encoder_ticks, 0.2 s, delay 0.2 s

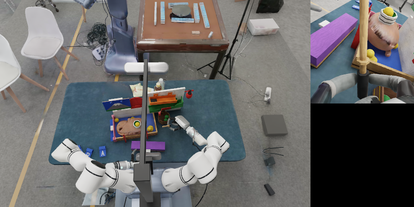R joints 38 -101 -12 -48 -87 80 44, 382 -136 107, -8 88 -48, 89 28 36, 15, tips 3 99 118, -12 114 148, -15 79 83, -30 81 74, -49 81 77. L joints -35 -90 14 -108 96 42 147, 207 65 90, 86 -4 -51, -28 -87 -40, 62, tips 8 82 134, 26 136 148, 27 71 84, 38 80 72, 51 86 60. Camera -151 -24 1290, 52 -2 -85, -4 -100 0
2486,895,1907,1505,1054,2956,2551,15,3,99,118,-12,114,148,-15,79,83,-30,81,74,-49,81,77,1645,1026,2209,822,3142,2521,3721,62,8,82,134,26,136,148,27,71,84,38,80,72,51,86,60

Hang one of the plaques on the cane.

2486,895,1907,1505,1054,2956,2551,0,3,99,118,-12,114,148,-15,79,83,-30,81,74,-49,81,77,1488,1184,2181,670,2922,2350,3843,70,8,83,133,26,136,148,27,71,84,38,80,72,51,86,60
